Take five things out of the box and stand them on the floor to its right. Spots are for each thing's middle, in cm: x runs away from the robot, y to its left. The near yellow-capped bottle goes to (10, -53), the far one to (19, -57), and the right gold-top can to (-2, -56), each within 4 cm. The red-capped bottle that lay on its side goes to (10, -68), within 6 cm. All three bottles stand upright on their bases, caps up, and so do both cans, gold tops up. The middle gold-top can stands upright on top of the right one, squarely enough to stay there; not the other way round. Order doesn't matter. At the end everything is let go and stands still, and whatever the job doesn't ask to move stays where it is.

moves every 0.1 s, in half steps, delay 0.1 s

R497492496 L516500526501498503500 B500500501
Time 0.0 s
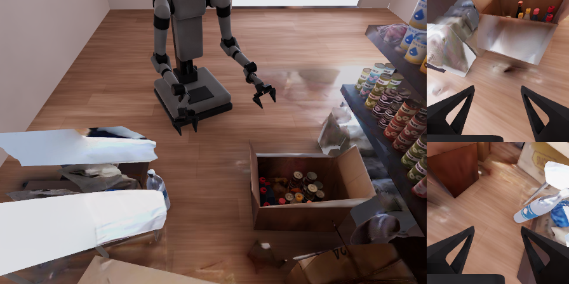C547 R466750495524565428414480453089e420697604 L586748555543564437411520460089e526697658

R499478488496500498500 L533500555504494506500
R495458479492502494500 L557498596507490508493
R489438472489504490500 L565506622511490510493
R487418464486506488500 L564506637512490513490
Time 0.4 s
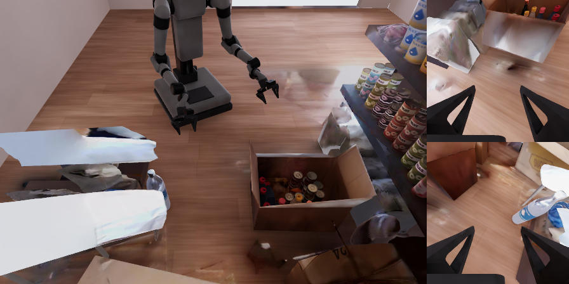C547 R464743492524561425413480456089e419697604 L596746569543568440412517456082e528697666

R483410462486506488500 L561504638512490513494
R479396456483506485500 L554500639510492512491
R476384450481506484500 L548500640507492513495
R478372446479506483500e513494484 L544502645507492513492
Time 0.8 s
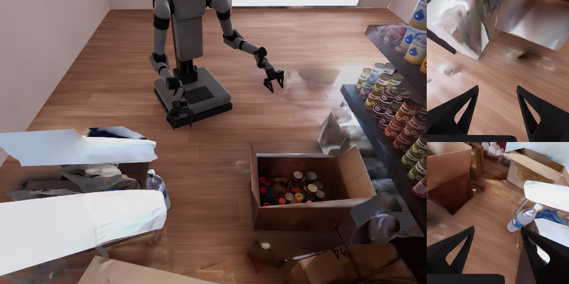C547 R459728486524552418409483462089e419696604 L607744592541573446413513452072e530696679

R482358442476506481500e519490476 L537504646507492513495
R483354440474506480500 L527504648507490513491
R483358440476506481500 L523502648505490512494
R484358443476506481500 L515504648505490512494
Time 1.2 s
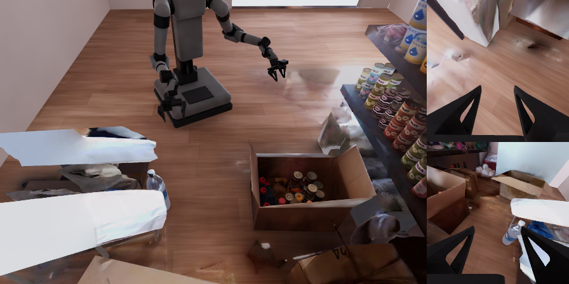C547 R452701473523535409405489471089e421693598 L616743624538579451416507446059e528693694

R487360445476506481500 L513502649505488512500
R488376452479504483500 L506502648504488511500
R488392456481504484500 L504502649504486511500
R493410465485502486500 L499506640504486511500
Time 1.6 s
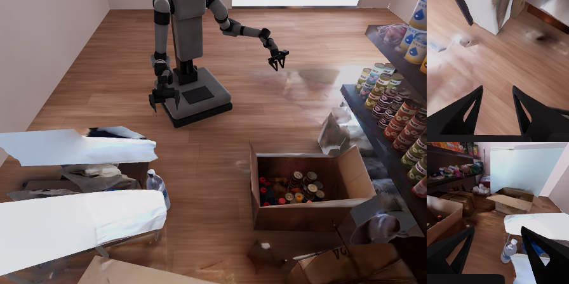C547 R448680464521521405403494477089e424689592 L619741649537581455420504440057e524690704

R496424471487502489500 L497504623502486510500
R499444479491500491500 L497502597501490507500
R501460485492500494500 L497500579502492505500
R504478493496498496500 L495502542e485506499
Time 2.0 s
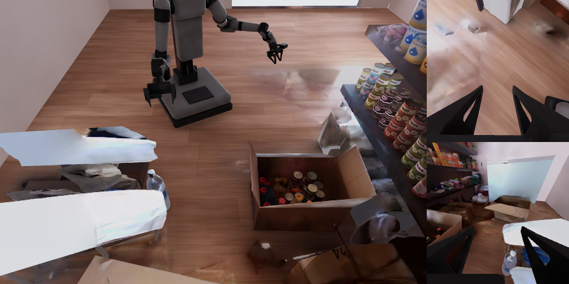C547 R446667459520512403402499480089e426685587 L619742672536584460425500434057e520688711

R505488498 L499500520e490510493
R507490499 L499502506
R507490499
R507488499 L498500504
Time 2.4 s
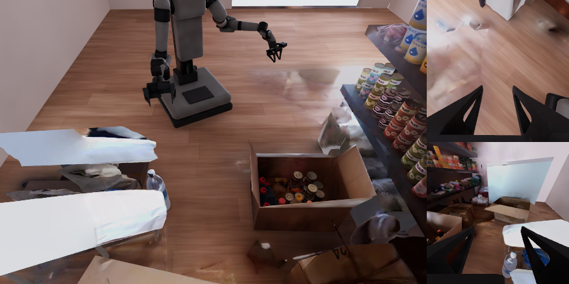C547 R446667459520512403402499480089e426685587 L619742674535585460425500433057e518688711

R507490499 L498500504
R504490500
R503494499
hold
B505500497
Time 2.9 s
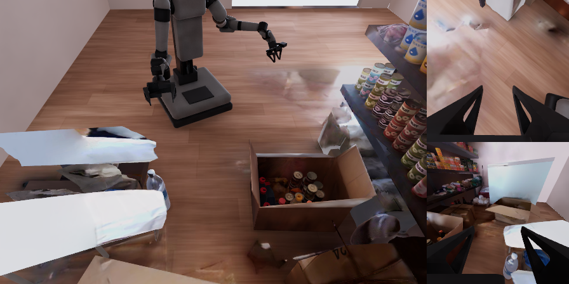C547 R446666458521511403402500479089e426685587 L619742674536585460426500433057e518688711

B510500494
B515500492
B518500491
B519500490
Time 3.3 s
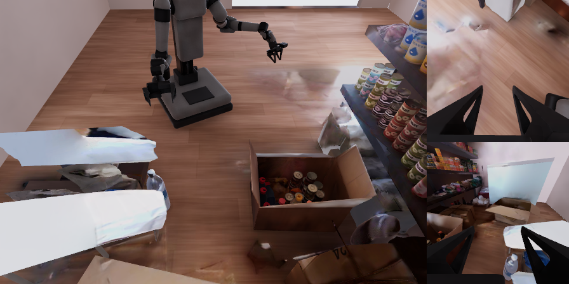C547 R446666456520511403402500480089e427685584 L620742671535585460425500434057e520688708

B519500489
B519499490
B519499489
B519499489
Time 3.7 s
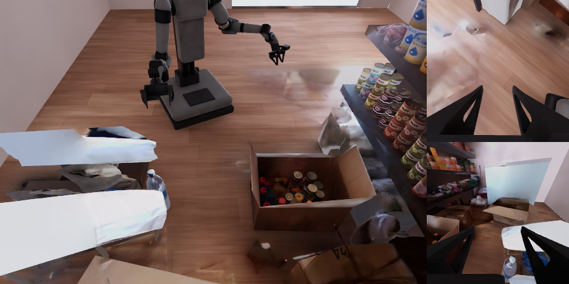C547 R443666452518511402402500482089e427685581 L622742663534585459424500436057e523688702

B520499489
B520499490
B520499490
B519499490
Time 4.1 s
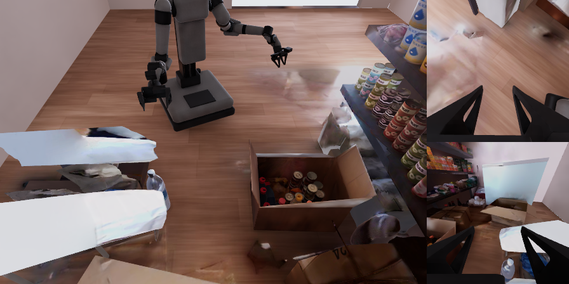C547 R441666448516511402401500484089e428685577 L625742654533585458422500437057e526688696

B519500490
B519500490
B519500489
B520499489
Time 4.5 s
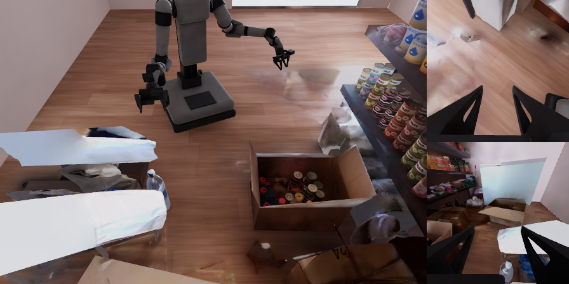C547 R439666444514511402401500486089e428685574 L626742647533585458421500439057e529688691

B520499489
B520499490
B519499490
B519499490
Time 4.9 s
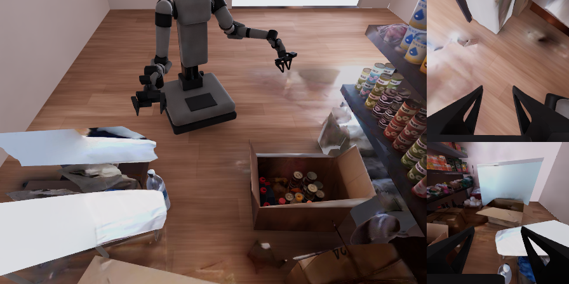C547 R436666440511511401401500489089e428685569 L629742638531585457419500441057e532688684

B519499490
B519499490
B520499489
B520499489
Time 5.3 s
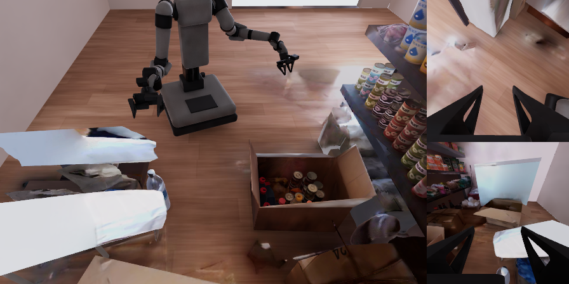C547 R433666437509511401400500491089e428685566 L630742631531585456418500442057e534688679

B520499489
B520499489
B519500490
B519500490
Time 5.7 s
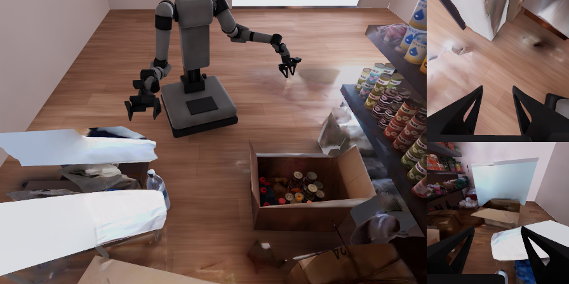C547 R430666433507511401400500493089e428685562 L631742622530585456417500444057e537688672

B519500490
B519499490
B520499490
B520499489
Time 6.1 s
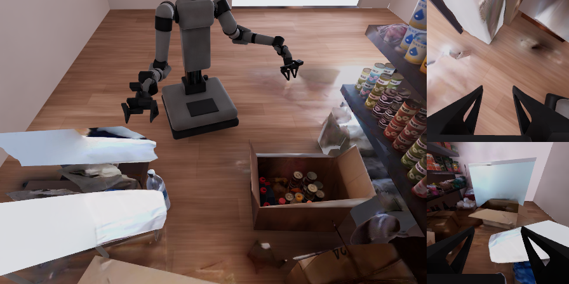C547 R427666428505511401400500495089e429685558 L633742613528585455416500446057e540688665

B520499489
B520499489
B519499490
B519499490
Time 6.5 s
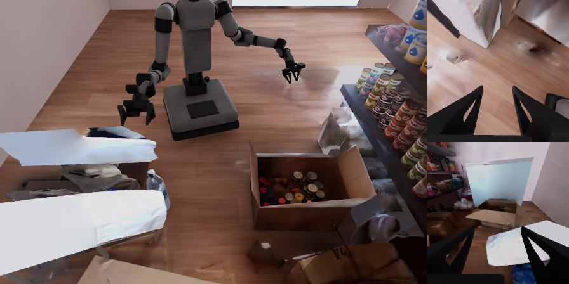C547 R424666425503511401400500497089e428685555 L634742605528585454414500448057e542688660

B519499490
B519500490
B520500489
B520500489
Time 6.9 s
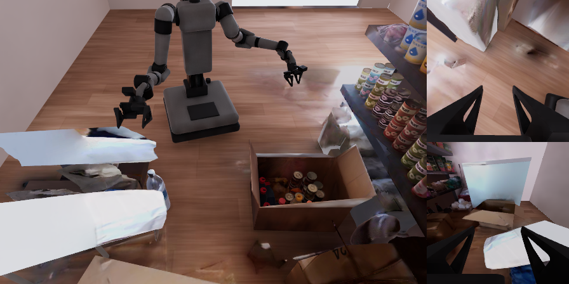C547 R421666421500511401400500500089e428685550 L635742596526585454413500450057e544688652

B520499490
B520499490
B520499490
B519499490
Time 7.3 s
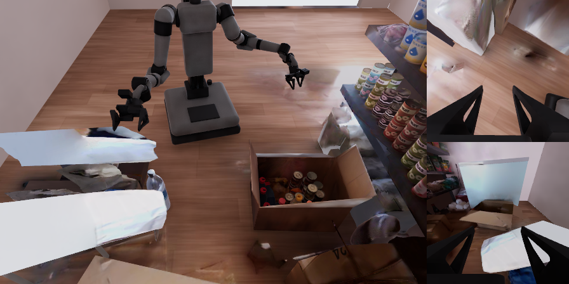C547 R418666417498511401400500502089e428685547 L636742587525585453412500452057e546688646

B519499489
B519499489
B519500489
B520500490
